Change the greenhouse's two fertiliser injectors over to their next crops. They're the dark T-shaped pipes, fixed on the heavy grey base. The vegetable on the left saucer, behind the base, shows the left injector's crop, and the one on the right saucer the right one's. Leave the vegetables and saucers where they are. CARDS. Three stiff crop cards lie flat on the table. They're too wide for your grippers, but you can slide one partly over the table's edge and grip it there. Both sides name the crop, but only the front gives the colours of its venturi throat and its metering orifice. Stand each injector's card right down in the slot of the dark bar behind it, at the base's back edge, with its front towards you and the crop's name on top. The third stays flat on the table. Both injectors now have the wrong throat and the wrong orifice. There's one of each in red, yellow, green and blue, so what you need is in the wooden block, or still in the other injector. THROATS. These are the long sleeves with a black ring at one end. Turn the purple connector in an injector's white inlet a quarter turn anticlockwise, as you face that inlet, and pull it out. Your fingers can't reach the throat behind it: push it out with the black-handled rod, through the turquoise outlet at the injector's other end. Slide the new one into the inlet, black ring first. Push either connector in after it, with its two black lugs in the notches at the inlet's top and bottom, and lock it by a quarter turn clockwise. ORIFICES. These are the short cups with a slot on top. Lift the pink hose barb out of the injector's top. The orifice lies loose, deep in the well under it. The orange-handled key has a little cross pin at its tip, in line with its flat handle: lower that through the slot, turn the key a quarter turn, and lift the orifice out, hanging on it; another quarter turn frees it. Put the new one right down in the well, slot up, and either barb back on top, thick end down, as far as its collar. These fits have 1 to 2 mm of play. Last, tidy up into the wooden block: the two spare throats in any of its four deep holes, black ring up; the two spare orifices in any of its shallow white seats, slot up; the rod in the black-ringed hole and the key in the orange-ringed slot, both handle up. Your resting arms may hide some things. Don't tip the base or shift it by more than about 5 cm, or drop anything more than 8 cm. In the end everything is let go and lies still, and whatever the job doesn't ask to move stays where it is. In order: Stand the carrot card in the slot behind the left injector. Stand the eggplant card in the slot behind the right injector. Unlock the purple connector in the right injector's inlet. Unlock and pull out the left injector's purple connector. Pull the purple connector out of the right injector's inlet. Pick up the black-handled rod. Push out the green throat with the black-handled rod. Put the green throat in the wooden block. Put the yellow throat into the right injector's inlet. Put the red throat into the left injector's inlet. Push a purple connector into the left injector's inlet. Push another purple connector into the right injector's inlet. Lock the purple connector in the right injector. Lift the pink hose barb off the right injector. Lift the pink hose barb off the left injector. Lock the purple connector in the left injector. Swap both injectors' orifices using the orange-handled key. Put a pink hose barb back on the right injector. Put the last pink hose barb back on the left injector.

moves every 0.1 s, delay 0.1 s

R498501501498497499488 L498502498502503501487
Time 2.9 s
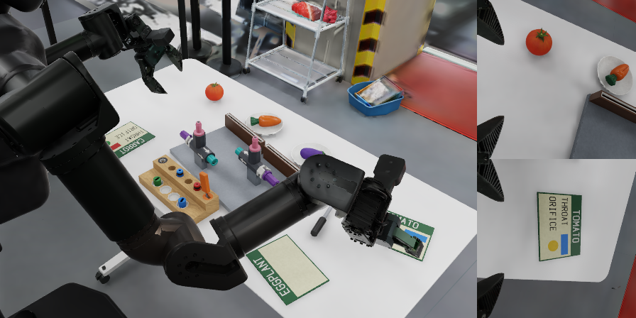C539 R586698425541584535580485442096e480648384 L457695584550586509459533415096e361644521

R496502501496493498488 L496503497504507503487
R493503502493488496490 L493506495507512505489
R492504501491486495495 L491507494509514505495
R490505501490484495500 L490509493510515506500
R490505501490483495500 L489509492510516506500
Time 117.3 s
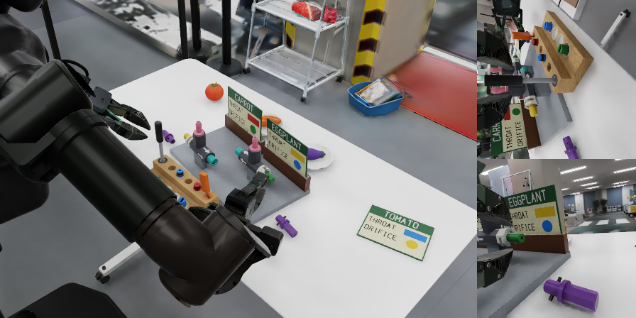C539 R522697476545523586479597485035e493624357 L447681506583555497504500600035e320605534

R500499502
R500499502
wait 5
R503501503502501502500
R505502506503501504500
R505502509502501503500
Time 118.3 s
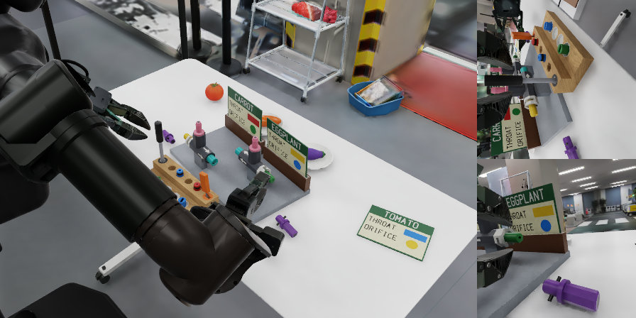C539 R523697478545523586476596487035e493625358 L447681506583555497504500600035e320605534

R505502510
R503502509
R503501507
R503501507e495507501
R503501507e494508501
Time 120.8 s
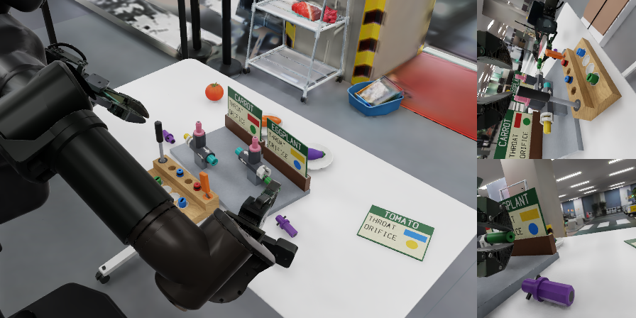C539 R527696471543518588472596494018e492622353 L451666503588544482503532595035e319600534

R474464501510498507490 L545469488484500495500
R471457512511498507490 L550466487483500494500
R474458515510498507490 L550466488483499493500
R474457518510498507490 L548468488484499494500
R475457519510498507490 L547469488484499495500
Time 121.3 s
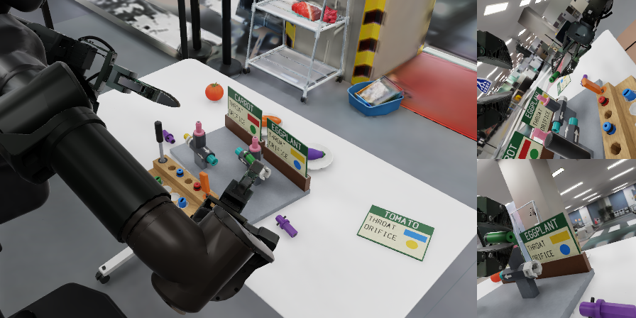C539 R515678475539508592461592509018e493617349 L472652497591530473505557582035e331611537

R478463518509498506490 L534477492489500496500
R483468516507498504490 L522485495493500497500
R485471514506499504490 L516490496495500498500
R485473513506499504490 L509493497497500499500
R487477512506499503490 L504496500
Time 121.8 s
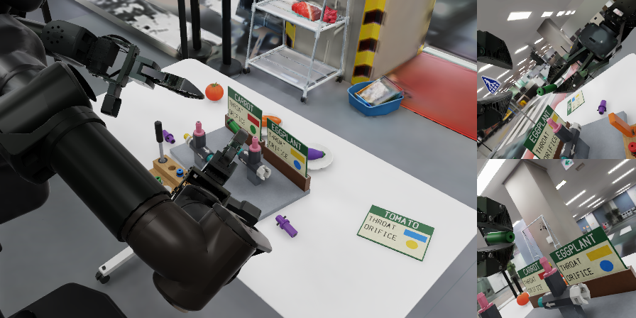C539 R505660483536498593451585520018e493616349 L486643493593521469508570571035e342619538

R490481510505499503490 L502498500
R492484508503499503490
R493487506503499502490
R496492504
R496494504
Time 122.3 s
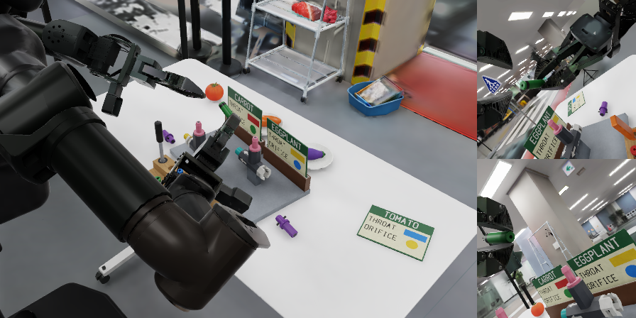C539 R502653486535495594448582524018e493617350 L486643493593521469508570571035e343620538

R496492504501500501490
R495492504502500501490
R496493504
R496493504502499501490
R495492504
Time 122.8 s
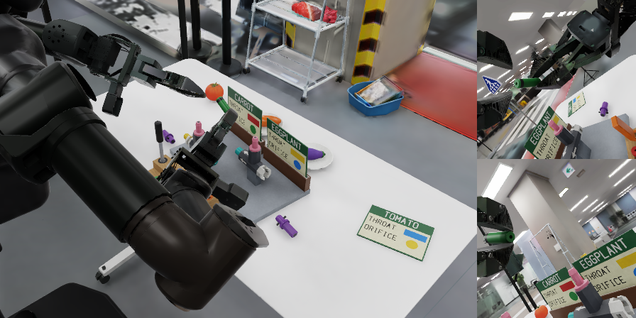C539 R500650487535493593447581526018e493617350 L486643493593520469508570571035e343620538

R497495503e496505499
R498497502e496505498
hold
hold
hold
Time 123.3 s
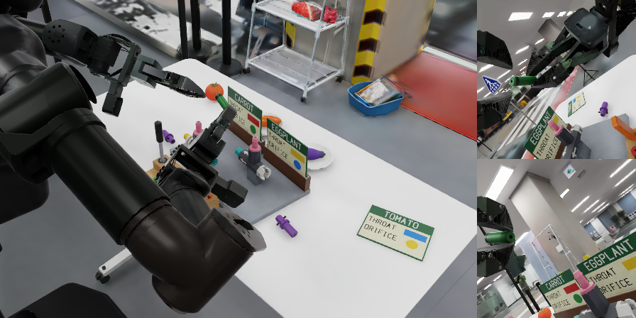C539 R499649488535492593447581526018e492618350 L486643493593520469508570571035e343620538

hold
hold
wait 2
L506501500500499498500
L513502499
L509503498
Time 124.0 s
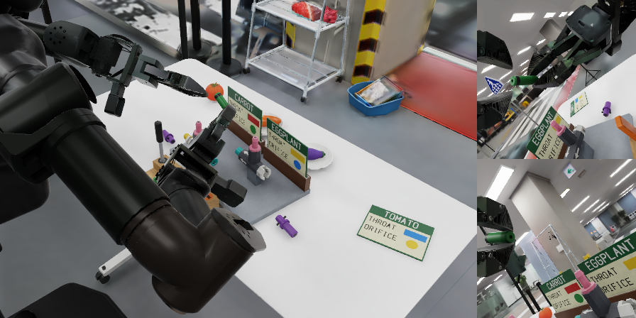C539 R499649488535492594447580526018e492618350 L488642493593519470509570571035e344621538

L507503497
L509504496
L509503495
L507503497
L504502498
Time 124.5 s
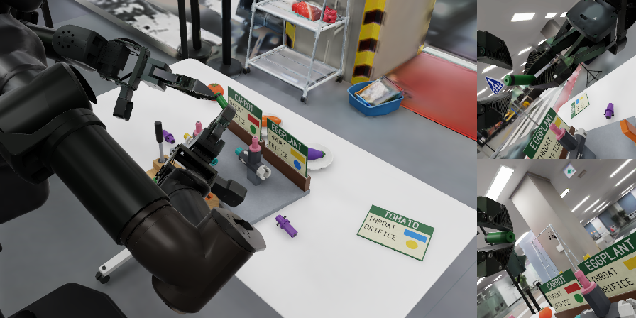C539 R499649488535492594447580526018e492618350 L493643492594519470509570571035e349624537

L503502498
L505502497
L506503497
L505503497
L503502498500500500464
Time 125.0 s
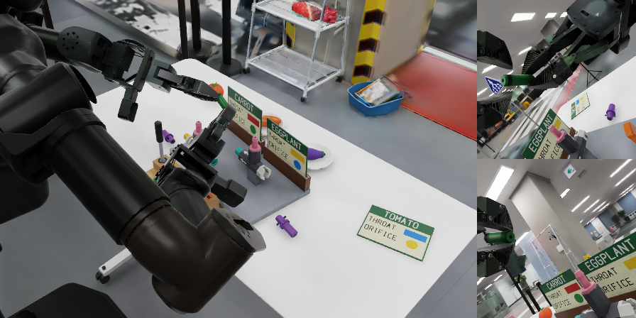C539 R499649488535492594447580526018e492618350 L495644491594519470509570571035e352625537

L500501498500500500464
L499501499500500500474
L499501499499500500483
L499501499499500500483
L499501499500500500483
hold
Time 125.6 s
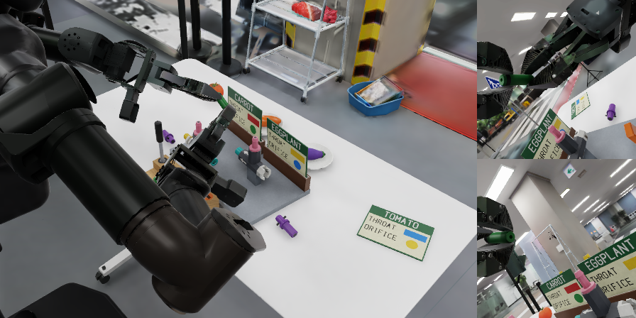C539 R499649488535492594447580526018e492618350 L496644491594518470509570571017e352625537

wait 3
R500500500500500501519
R500500500500500501519
R500500500500500500515
R501500500500500500506
hold
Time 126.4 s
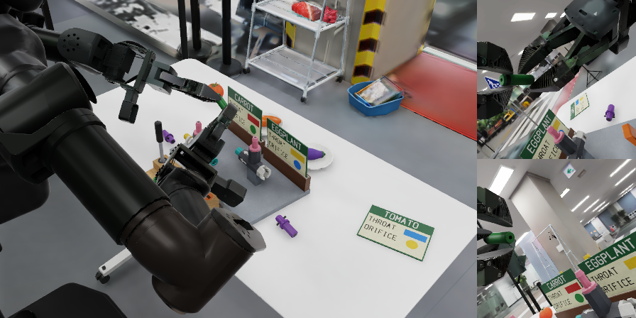C539 R499649488534492594446580526034e492617349 L496644490594519470509570571017e352626537

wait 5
R496501490
R492502480
R495504470 L498505500502501501490
R501505465 L496510499505502503490
R504505472 L496509499505501504490
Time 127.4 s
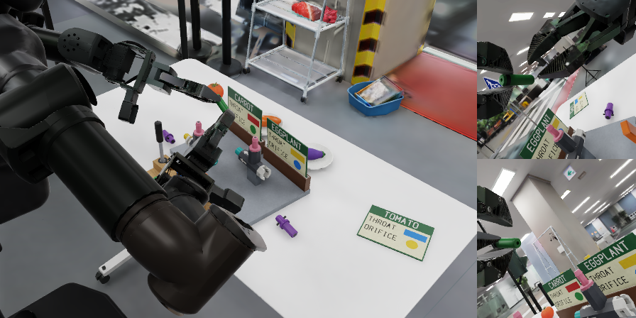C539 R498648478534491593446580527034e492611345 L495646491593521469508568573017e352625537

R509505479 L492515498508502506490
R514503481 L488523495512503509490
R511503488 L486528496514503511490
R504502496 L486527495514504511490
L486527496515504511490
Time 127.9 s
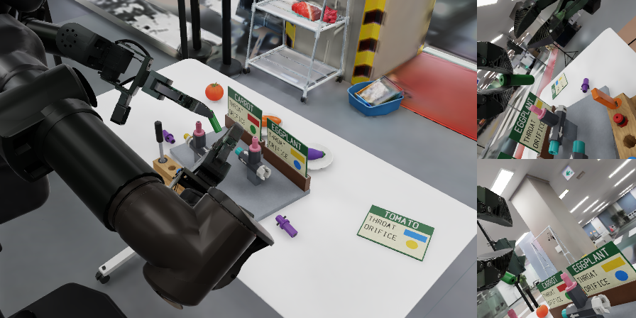C539 R502650471534492594446580526034e493603342 L490657490587540472502554584017e354622539

L487526495515504510490
L487526492514505510490
L486527492514504511490
L487526493514504511490
L487526491514505510490
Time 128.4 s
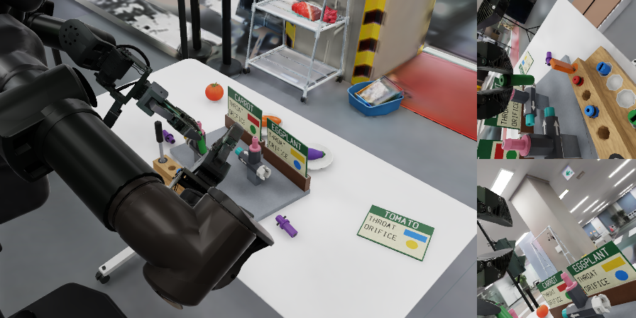C539 R502650471534492594446580526034e493603342 L482673488574564482499529596017e360620541

L487526494514504510490
L488524494512504510490
L493516494508503507490
L495513496506502505490
L494514496506502505490
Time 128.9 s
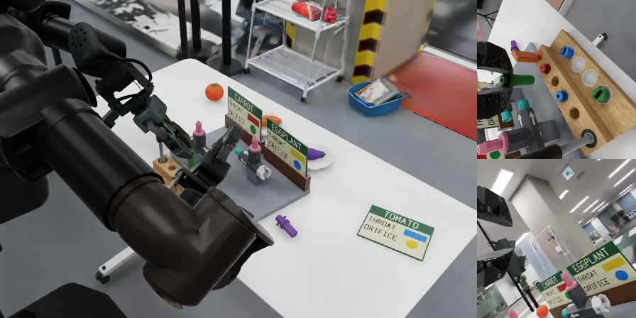C539 R502650471534492594446580526034e493603342 L476685487562579494502507600017e371620540

L494513496506502504490
L496509496504502503490
L497508498
L499507499
L499508498
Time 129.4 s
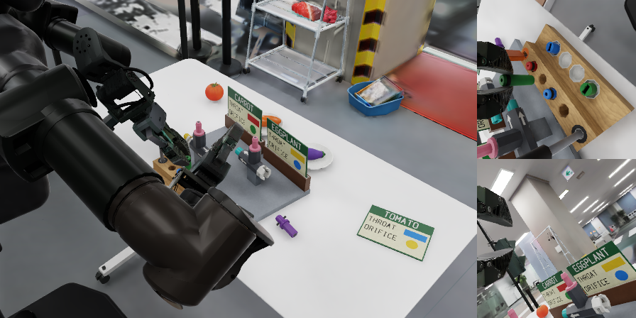C539 R502650471534492594446580526034e493603342 L475689486558581497504501600017e374621539

L498509497500500501490
L498509497
L499507498
L499504498
L500501497
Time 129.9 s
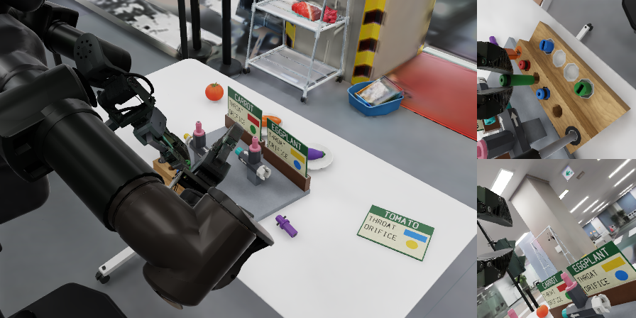C539 R502650471534492594446580526034e493603342 L474693486557582498504500600017e374622538

L500501497
L500501497
L499501499
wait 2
L500502499501500500490
L500505499
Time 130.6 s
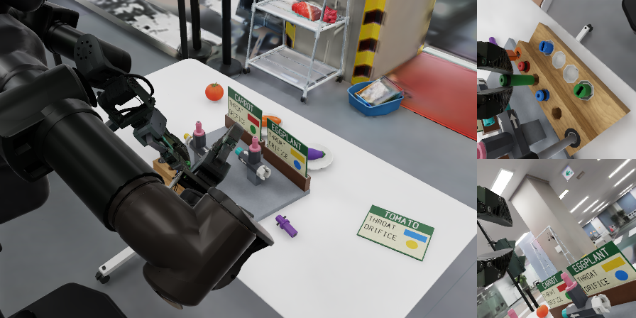C539 R502650471534492594446580526034e493603342 L474693486557582498504500600017e374623538

L500506499
L500505500
L500505500
L500505499
L500503499
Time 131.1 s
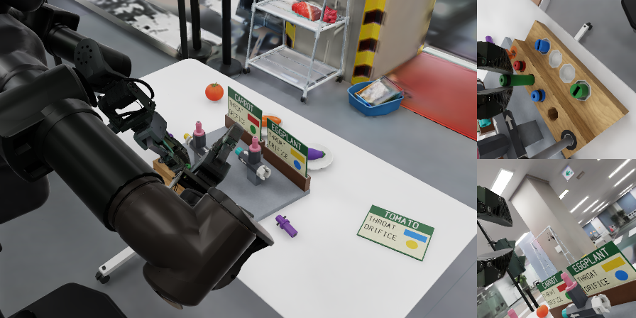C539 R502650471534492594446580526034e493603342 L474696485557582498504500600017e374624537

hold
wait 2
L500505500
L500510500
L499511500
L499506500
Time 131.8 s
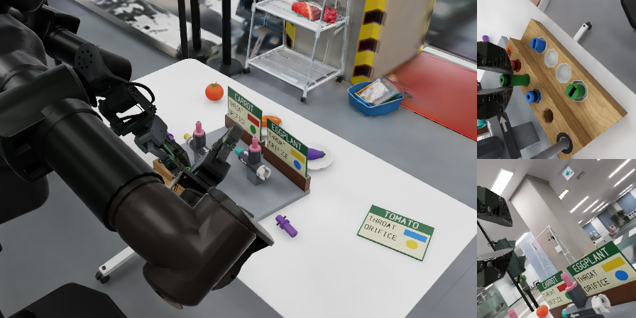C539 R502650471534492594446580526034e493603342 L474699485557582498504500600017e374625536

L500505500
L500507500
L500508500
L500507500
L500505500
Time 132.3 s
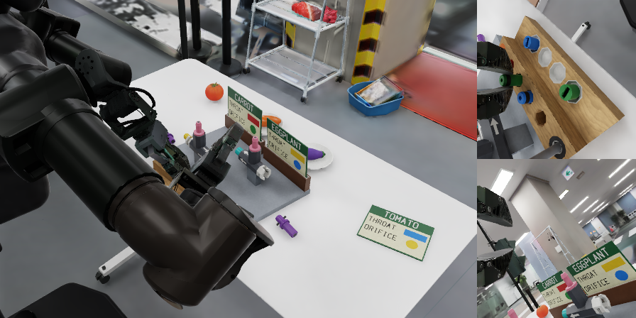C539 R502650471534492594446580526034e493603342 L474702485557582498504500600017e374626536

L500502500
hold
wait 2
L500500500500500500514
L500500500500500500513
L500500500500500500511
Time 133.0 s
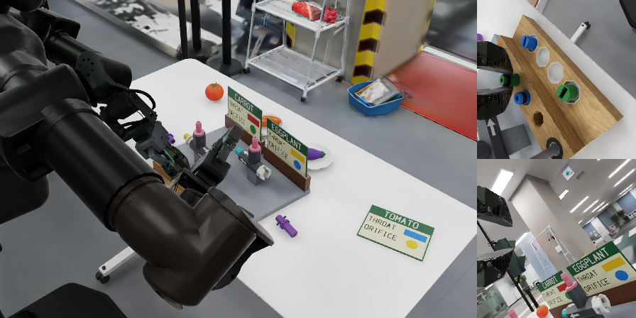C539 R502650471534492594446580526034e493603342 L474703485557582498504500600021e374626536

L500500500500500500505
hold
hold
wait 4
L494491500
L487481500
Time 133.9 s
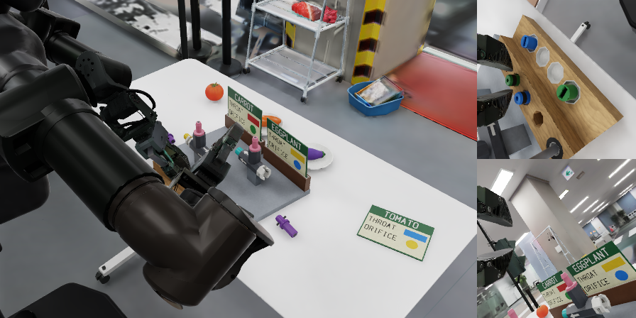C539 R502650471534492594446580526034e493603342 L474702485557582498504500600029e374625536

L487468502502503501505
L490460503502506502505
L499448504503511502500
L502443505504514503500
L506443514504517502500
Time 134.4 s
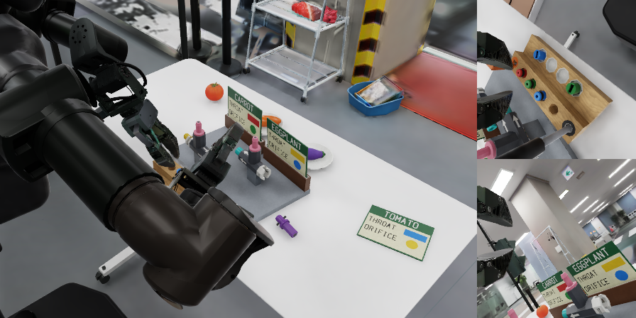C539 R502650471534492594446580526034e493603342 L467685484551586493516499599034e374616541

L506449522503518502500
L506465535503514502500
L505480540503512501500
L502489540503510502500
L501496539503510502500
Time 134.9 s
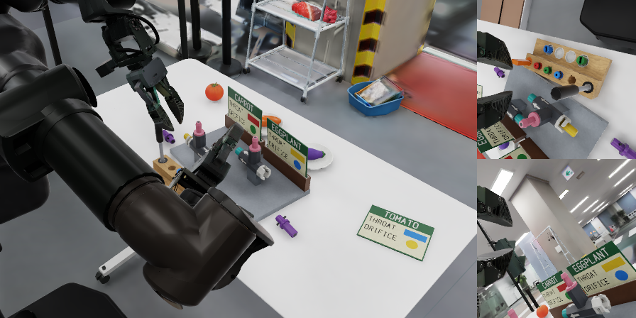C539 R502650471534492594446580526034e493603342 L468667498542589480547498588034e376599546

L501503538502510501500
L498508539501510502500
L498505525501506501500
L499512523502506501500
L499521522500510502500
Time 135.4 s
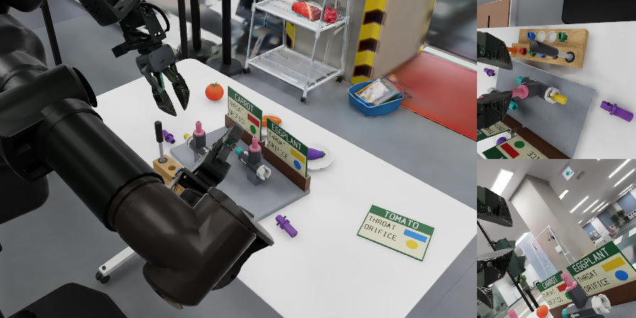C539 R502650471534492594446580526034e493603342 L468670511537590475560498580034e371594547

L497528530501510503500
L497518520501506501500
L497518515501505501500
L499521512500507501500
L498524513500506501500
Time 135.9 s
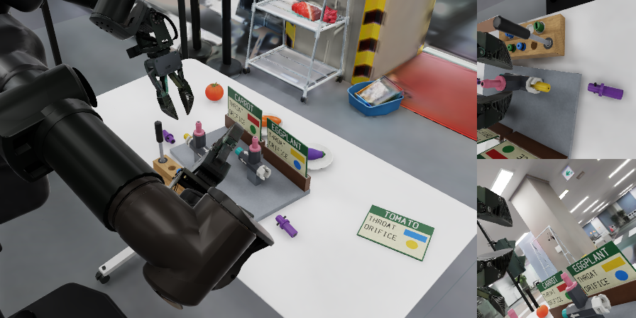C539 R502650471535492594446580526034e493603342 L468680520530591470572499569034e370595547

L498520509500505501500
L498516508500504501500
L499508504
L499507503500502501500
L500507503
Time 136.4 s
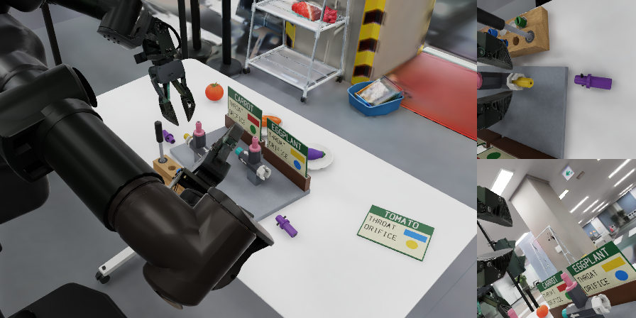C539 R502650471535492594446580526034e493603342 L468688524527591468578500563034e372597547

L500508504500502500500
L499508503
L499508503500502501500
L499507503
L500506503500502500500
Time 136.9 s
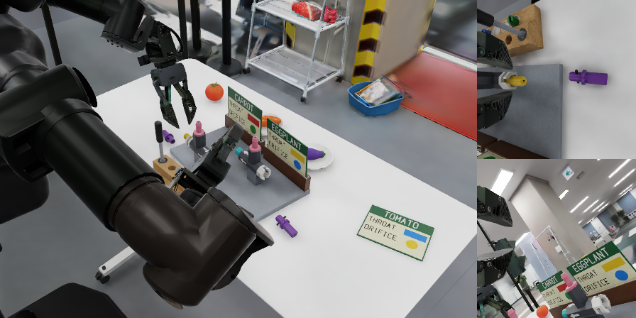C539 R502650471535492594446580526034e493603342 L467691526525591467580500560034e373598546

L499504501
hold
hold
hold
L502505498
L503511496499501500500
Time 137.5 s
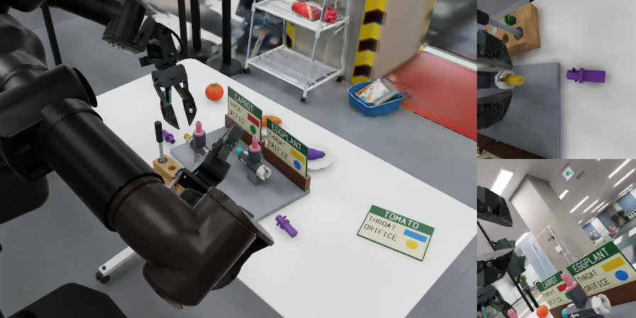C539 R502650471535492594446580526034e493603342 L468693526525591466581500559034e374599546

L502509497
L501508499
L502507498
L502508497
L501506498
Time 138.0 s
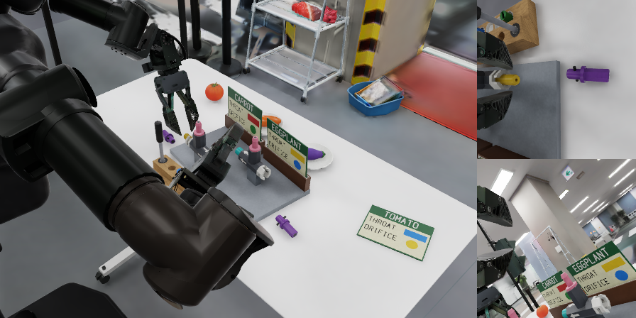C539 R502650471535492594446580526034e493603342 L469696525524591465581501558034e375601545

L501506498
L502507498
L502507497
L501505499
L500502500500500500466
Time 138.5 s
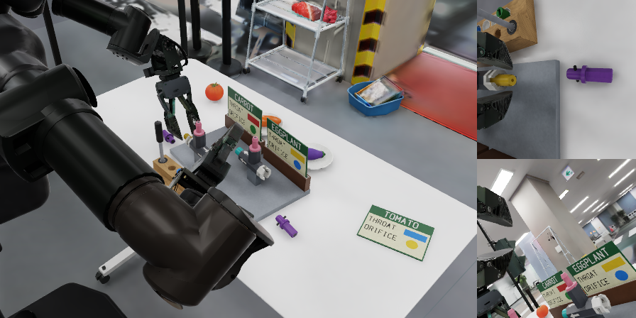C539 R502650471535492594446580526034e493603342 L469700523524591465581501558034e377603545

L500500501500500500466
L501500500500500500476
L500500500500500500483
L500500500500500500483
L500500501500500500483
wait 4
L495500507
L490500514
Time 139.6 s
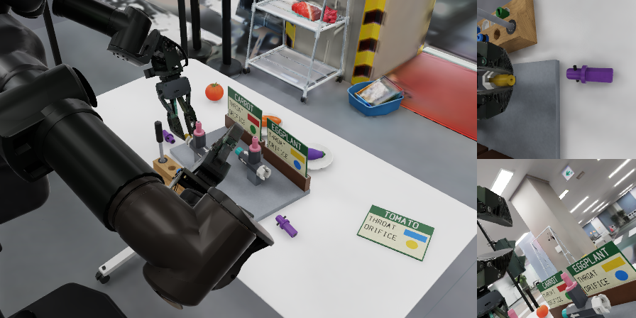C539 R502650471535492594446580526034e493603342 L469700524524590465582501558017e376603545

L486498521
L485496522
L494483510
L503471498501498500490
L508463491
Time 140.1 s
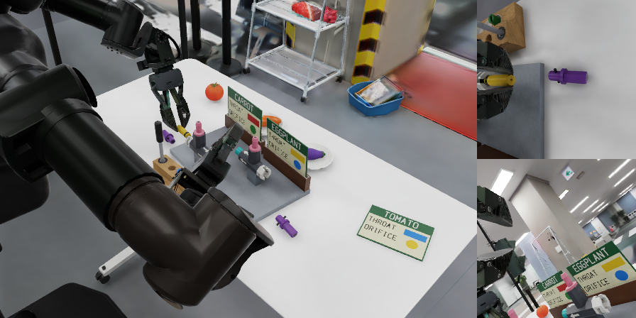C539 R502650471535492594446580526034e493603342 L464696530523591465581502559017e372600546

L508463492
L507464493
L507464492500499499490
L508464492
L508464492500499499490
